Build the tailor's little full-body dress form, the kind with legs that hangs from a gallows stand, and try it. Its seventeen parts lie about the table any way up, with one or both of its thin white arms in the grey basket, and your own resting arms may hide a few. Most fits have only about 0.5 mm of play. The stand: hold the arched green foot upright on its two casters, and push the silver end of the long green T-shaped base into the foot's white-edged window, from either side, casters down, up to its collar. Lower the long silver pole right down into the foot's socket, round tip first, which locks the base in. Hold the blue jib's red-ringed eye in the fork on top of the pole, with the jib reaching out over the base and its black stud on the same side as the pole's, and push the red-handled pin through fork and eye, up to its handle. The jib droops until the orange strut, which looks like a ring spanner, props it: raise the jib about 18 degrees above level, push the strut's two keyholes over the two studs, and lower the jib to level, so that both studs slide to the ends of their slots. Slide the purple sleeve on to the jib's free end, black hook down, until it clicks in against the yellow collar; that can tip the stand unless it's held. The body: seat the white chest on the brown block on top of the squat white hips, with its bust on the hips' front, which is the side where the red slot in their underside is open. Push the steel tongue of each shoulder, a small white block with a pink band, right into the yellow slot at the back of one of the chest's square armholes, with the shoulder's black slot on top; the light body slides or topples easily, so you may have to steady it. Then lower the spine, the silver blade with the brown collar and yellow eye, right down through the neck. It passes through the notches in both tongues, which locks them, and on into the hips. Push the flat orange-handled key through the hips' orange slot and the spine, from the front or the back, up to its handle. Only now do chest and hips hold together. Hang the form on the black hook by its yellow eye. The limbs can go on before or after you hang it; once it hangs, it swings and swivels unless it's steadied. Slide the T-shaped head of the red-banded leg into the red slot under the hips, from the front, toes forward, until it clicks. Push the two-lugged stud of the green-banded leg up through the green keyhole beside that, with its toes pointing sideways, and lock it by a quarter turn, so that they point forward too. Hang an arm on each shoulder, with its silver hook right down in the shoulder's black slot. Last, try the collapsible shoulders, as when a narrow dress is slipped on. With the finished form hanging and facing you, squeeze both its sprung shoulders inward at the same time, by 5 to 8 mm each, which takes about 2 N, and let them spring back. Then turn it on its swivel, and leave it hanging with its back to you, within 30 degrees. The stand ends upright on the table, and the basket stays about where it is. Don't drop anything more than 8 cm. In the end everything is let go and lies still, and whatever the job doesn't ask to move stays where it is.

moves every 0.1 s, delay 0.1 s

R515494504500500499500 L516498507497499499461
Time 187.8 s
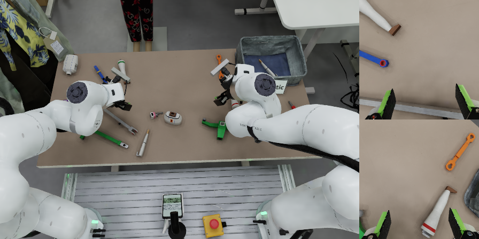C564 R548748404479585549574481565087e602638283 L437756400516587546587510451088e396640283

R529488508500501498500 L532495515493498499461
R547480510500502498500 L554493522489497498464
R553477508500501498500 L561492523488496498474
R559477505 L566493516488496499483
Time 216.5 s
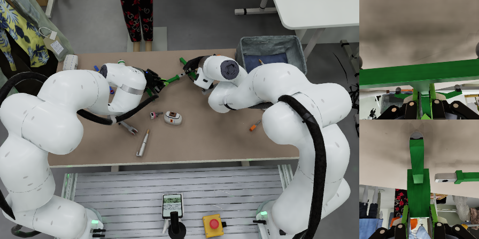C564 R513753448465571561413499451031e581654329 L486766432562571534452501587015e414655325

L500500501502500500490
L500501503504500501490
L501501503503499501490
L504501503
L505500504
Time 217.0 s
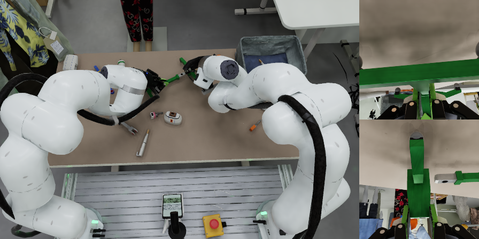C564 R513753448465571561413499451031e581654329 L486766433562570536451498587015e414655325

L504501504
L504501504
L504501504
L505501504
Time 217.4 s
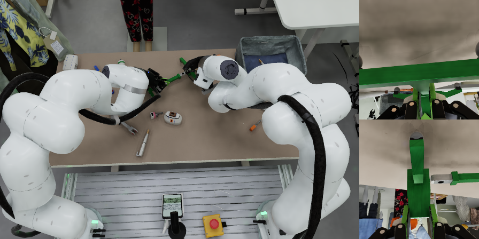C564 R513753448465571561413499451031e581654329 L488766434562570536451498587015e415656326

L505501503
L506501503
L506500504
L507500505
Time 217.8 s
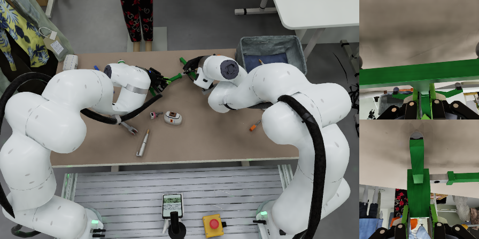C564 R513753449465571562413500451031e581654329 L489766435561570536451498587015e416657327

L508500505
L507500504
L506501504
L507500504
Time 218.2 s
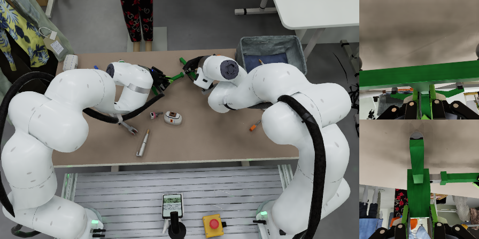C564 R513753449465571561413499451031e581654329 L491766436561570536451498587015e417658328

L507500504
L507500504
L507501504
L506501504
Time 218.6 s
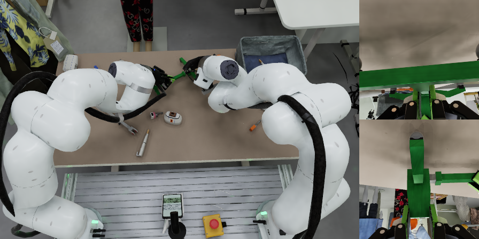C564 R513753449465571562413499451031e581654329 L494766437561570536451498587015e418659328

L505501503
L504500503
L504500503
L505500503
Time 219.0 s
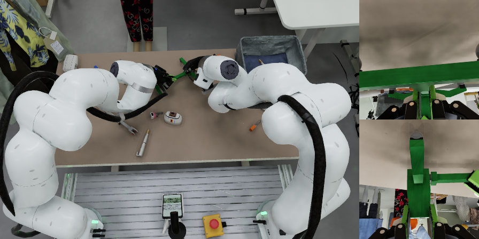C564 R513753449465570562413499451031e581654329 L495766438561570536451498587015e418660329

L503501503
L502501502
L501501501
L501501501
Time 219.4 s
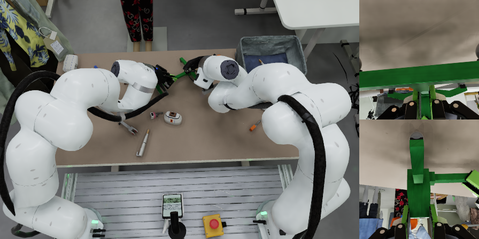C564 R513753449465570562413499451031e581654329 L496766438561570536451498587015e419660329

hold
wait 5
R499503500 L501502501499500499490
R499506501498500499490 L501505501
R499506501 L501505501498501499490
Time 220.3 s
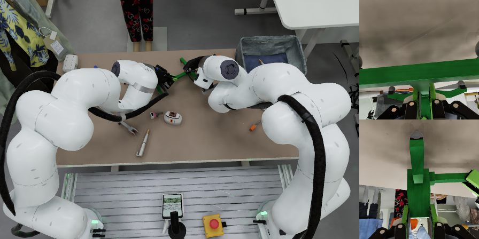C564 R514755449465571561413500451031e581654329 L496768438561570536451499587015e419660330

R499503501 L500502501
R498502500 L500501500
R498503499 L500502500
R499504500 L500502500
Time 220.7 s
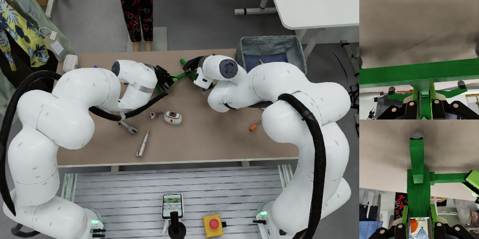C564 R513756449466572560413500451031e581655330 L496769439562571534452500588015e419661331

R499504500 L501502500
R499504499 L501503500
R500500500 L500500500
hold
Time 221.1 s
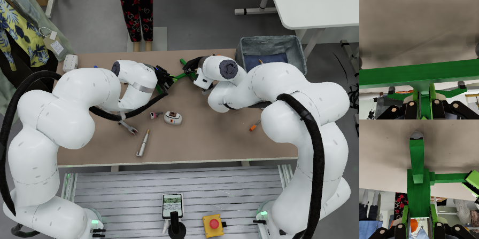C564 R513756449465572561413500451031e581655330 L496769439562570535452500587015e419661331

hold
hold
R500500500500500500514 L500500500500500500514
R500500500500500500513 L500500500500500500513
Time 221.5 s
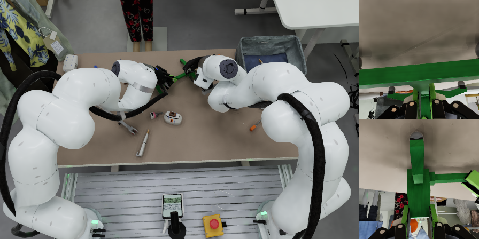C564 R513756449465572560413499451031e581655331 L496769439562570535452500587015e419661331

R500500500500500500513 L500500500500500500513
R503501501500500499506 L499502499500500500505
R504502501 L498502499
hold
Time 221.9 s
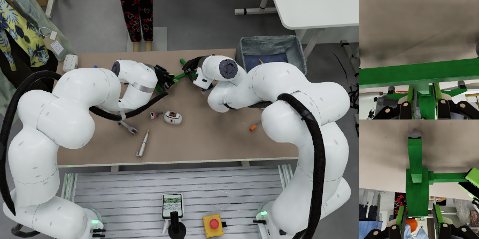C564 R513756449465572560413500451044e581655331 L496769439562570535452500588028e419661331

hold
hold
hold
hold
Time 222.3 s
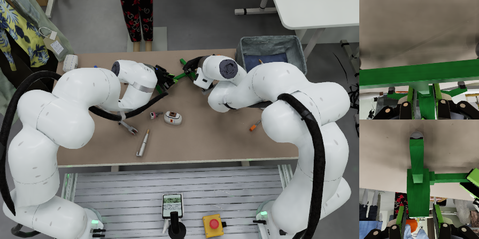C564 R513756449466572560413500450044e581654330 L496769439562570535452500588028e418661330

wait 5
R503494495 L492491495
R506487489 L483481491
R508482484 L474467488503506503500
R509482483 L472461489506513505500
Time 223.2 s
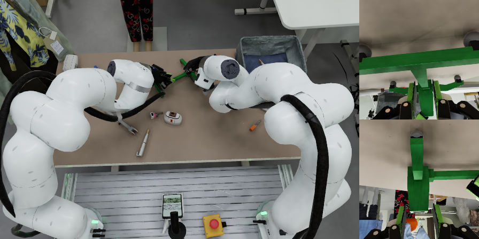C564 R515751446465572561413500450044e583652327 L490761436562570535455496589028e415656325

R507487487 L464460487509522510500
R506489489 L457461484512530515500
R503495494 L448468478510530519500
R501498497 L444475475508527520500
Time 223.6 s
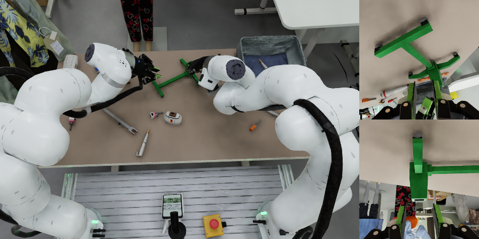C564 R518747442465572561413500451044e587648322 L473744429558578523495475597028e407646311

L441485471506524521500
L438488471504522521500
L435492471501518521500
L434493472500516520500
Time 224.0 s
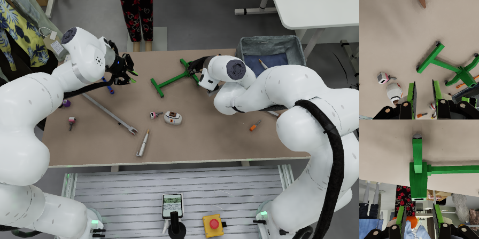C564 R518747442466572560413500450044e587648322 L448738416537592512536474590028e400641296

L434494472499514520500
L435494472499512519500
L443494476498509516500
L452495479498507513500
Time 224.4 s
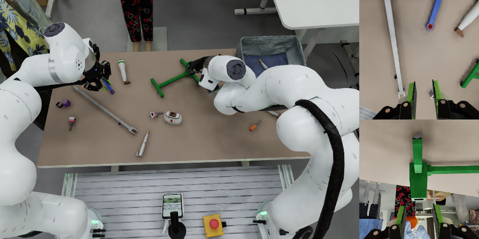C564 R518747442465572560413500450044e587648322 L422735403514599505557488581028e397640286

L466497486498505510500
L475497489498503508500
L487499495499501504500
L494500499
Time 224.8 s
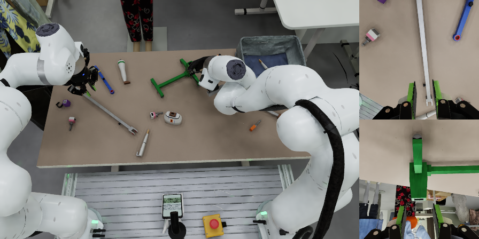C564 R518747442466572560413500450044e587648322 L412734398503600502563497578028e396639281

hold
hold
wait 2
L500510503
L500520505
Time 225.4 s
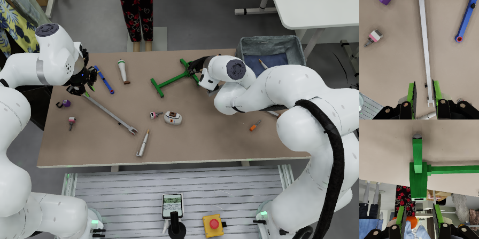C564 R518747442466572560413500450044e587648322 L411735399503600502562496578028e396640282

L501528507499500501500
L501527507
L501525508
L501527507
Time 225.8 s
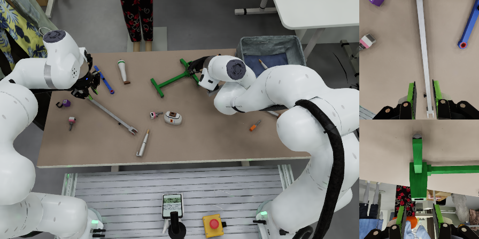C564 R518747442466572560413500450044e587648322 L412747401503600501562498578028e396640288

L501529504500500501500
L501528502
L500526501
L500525502
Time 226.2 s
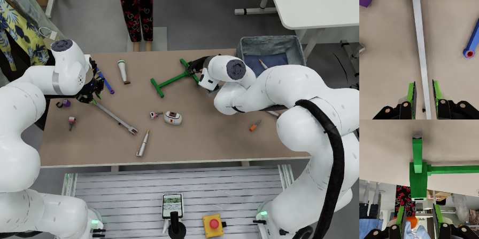C564 R518747442466572560413500450044e587648322 L412759402502600501562498578028e397641295

L500524502
L501522501
L501519500
L501517501
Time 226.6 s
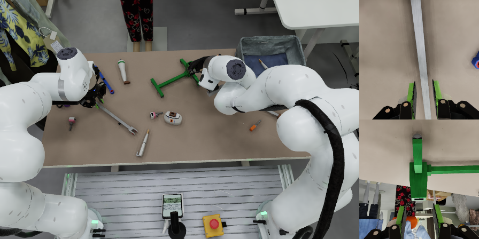C564 R518747442466572560413500450044e587648322 L412768402502600501562498578028e398642300

L500513501
L501510501
L501505500
L501502500
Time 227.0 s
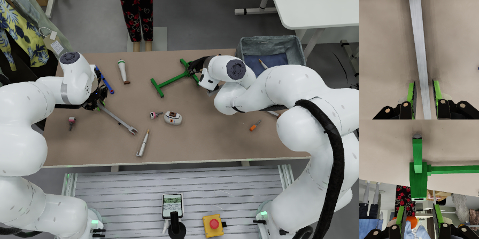C564 R518747442466572560413500450044e587648322 L412772403502600501562498578028e398643302

L500500501500500500472
L500500501500500500472
L500500500499500500475
L500500500499500500485
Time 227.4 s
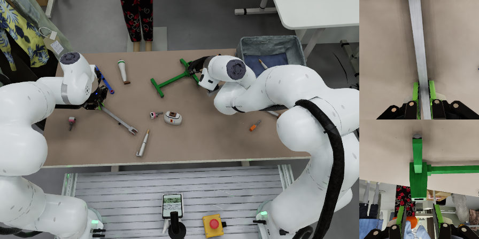C564 R518747442466572560413500450044e587648322 L412772403502600501562498578012e398643302

L500500500500500500488
L500500500500500500488
L500501500500500500488
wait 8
R501499500497507507500 L501486500
R502499499494514514500 L501472500
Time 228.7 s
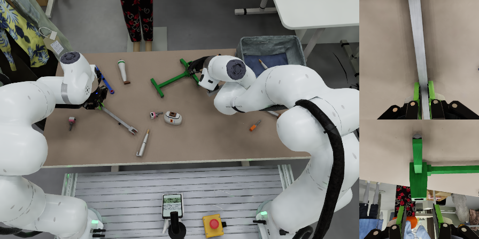C564 R518747442465572560411495455044e587648321 L412772403502600501562499578012e398642301

R502498498492520519500 L517463506500495493490
R503498498490524523500 L532465511500490486490
R503496498489525525500 L542474515500489481490
R505497499489524525500 L542474516500490481490
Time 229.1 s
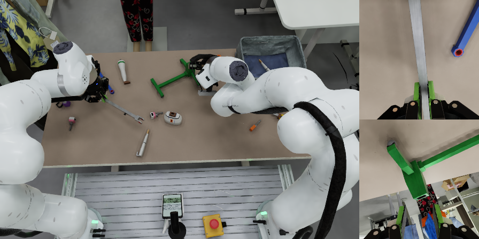C564 R520746441463570561409460491044e588647320 L423758407518598503550488585012e398641298

R505497499489524525500 L541469516500491481490
R503497498488525525500 L542467517500491481490
R503497498488525525500 L541466517501492482490
R505497498488525525500 L540466516501492482490
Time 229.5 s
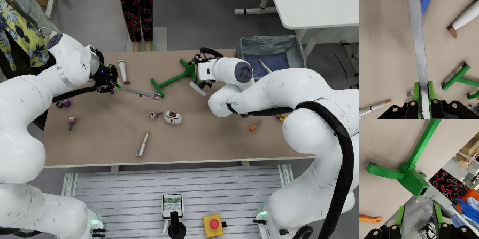C564 R522745441461568562430434528044e590647320 L438747414541591508535476591012e399642299

R506498498489524525500 L539464515500493481490
R506497498489524525500 L538462516500494481490
R505496499488524525500 L538462517501494482490
R505497499488524525500 L539463517501494482490
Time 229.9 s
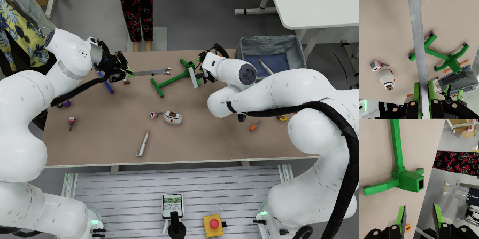C564 R525744440460565564482426564044e593646320 L456730423565574516514467593012e400642300

R505497499490520521500 L541466517501494482490
R504498498492517518500 L541468519501495483490
R503499499494512514500 L544470519501494483490
R502499499496509510500 L545471519500494482490
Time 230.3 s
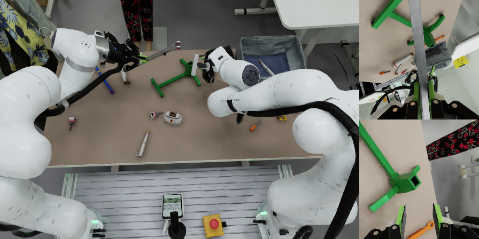C564 R527743439460564566520436574044e595646320 L473717431580555524497465594012e402643304

R501500500498504505500 L545473518499493481490
L545472519498493481490
L545472519498492481490
R501501501 L545472518497492480490
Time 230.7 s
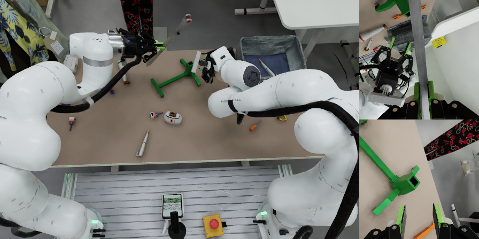C564 R527743439459563566525438575044e596646320 L491707439589533532477472593012e406646311

L544474518495491479490
L545474518494490478490
L542478517493489479490
L538482514492490480490
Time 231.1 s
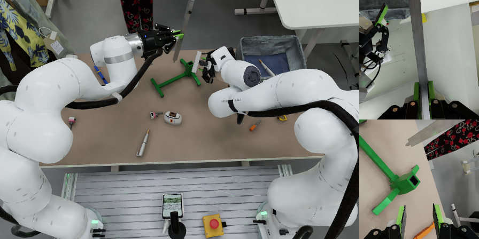C564 R527743439459563566525438575044e596646320 L509699447590508543457491590012e411650318

L521496509495494488490
L508507505499498495490
L499504502
L500494499
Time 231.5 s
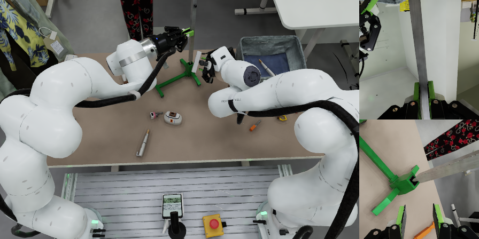C564 R527743439459563566525438575044e596646320 L514703450588501548452501588012e414653322

L501491498
L501492498
L501494499
L501493499
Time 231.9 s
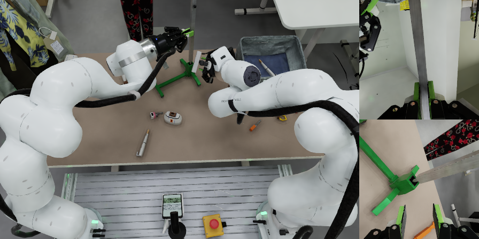C564 R527743439459563566525438575044e596646320 L514702449588500548452501588012e414653322

L500495499
L500498500
hold
hold
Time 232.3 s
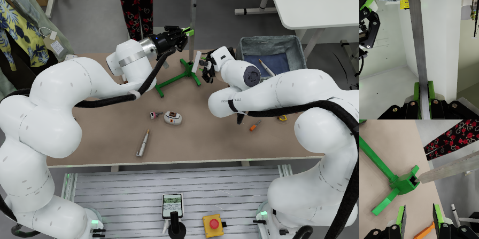C564 R527743439459563566525438575044e596646320 L514701449588500548452501588012e414653322

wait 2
L499502500
L499504500500499500490
L499506500500498500490
L499505501
L500505501
L500505501
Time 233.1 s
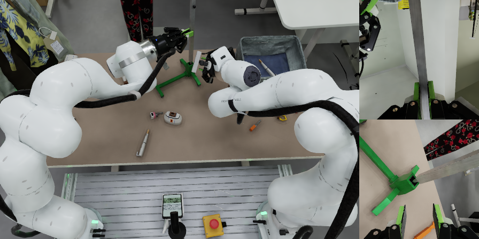C564 R527743439459563566525438575044e596646320 L514703449587500549451501587012e414653322

L500506501
L500505500
L500505500
L500505500
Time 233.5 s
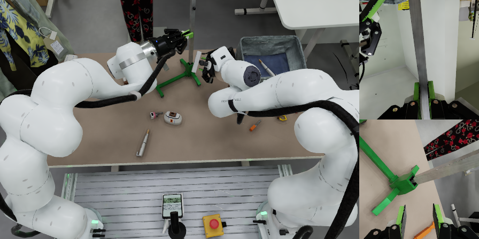C564 R527743439459563566525438575044e596646320 L514705449587500549451501587012e414654323

L500505501
L499505501
L499505500
L500505500
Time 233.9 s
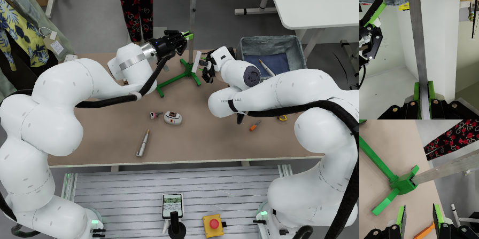C564 R527743439459563566525438575044e596646320 L514707449587500549451501587012e414654323

L501505500
L500505501
L500507501
L500509500
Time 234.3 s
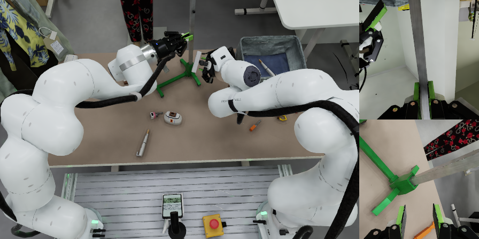C564 R527743439459563566525438575044e596646320 L514708449587500550450501587012e414655324

L500508500
L500506500
L500507500
L500507500
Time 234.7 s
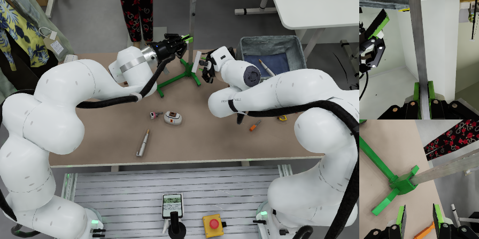C564 R527743439459563566525438575044e596646320 L514711449587500549451501587012e415655325

L500507500
L500506501
L500506501
L500507501
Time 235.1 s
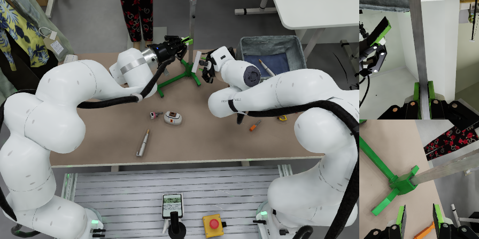C564 R527743439459563566525438575044e596646320 L514714449587500549451501587012e415656326

L500507500
L500507500
L500507500
L500507501
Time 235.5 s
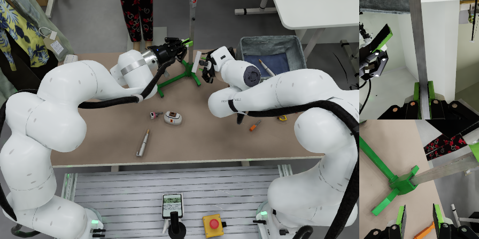C564 R527743439459563566525438575044e596646320 L514717449587500549451501587012e415657327

L500507501
L499505500
L499506500
L500506500
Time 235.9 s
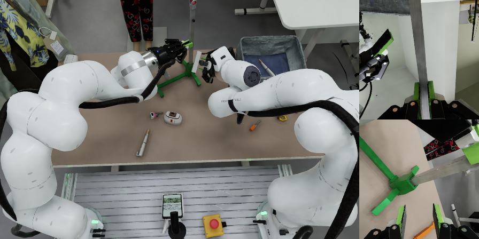C564 R527743439459563566525438575044e596646320 L514718449587499549451501587012e415657328

L500506501
L500504501
L500502501
hold
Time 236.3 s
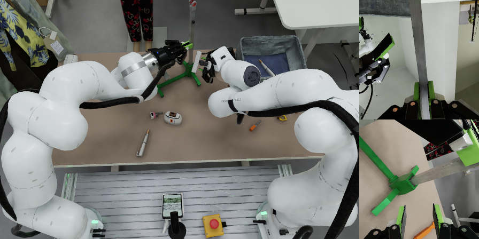C564 R527743439459563566525438575044e596646320 L514720449587499549451501587012e415658328

hold
L500501501500499500514
L500501501500499500513
L500501500500500501513
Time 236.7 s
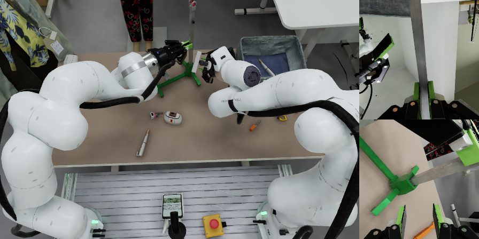C564 R527743439459563566525438575044e596646320 L514720449587499550450501587020e415658328

L500501499499500501505
hold
hold
hold
